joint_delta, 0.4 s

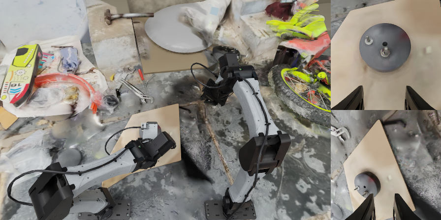R joints 7 103 108 -75 -20 37, 388 -146 234, 28 37 -88, -37 -81 -46, 21. L joints -54 72 45 -36 -36 -47, 243 79 128, 69 3 -72, 3 -100 -2, 43. Camera -133 35 907, 57 -2 -82, 0 -100 3

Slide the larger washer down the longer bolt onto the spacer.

R500500500500500500501 L493487507495490495501
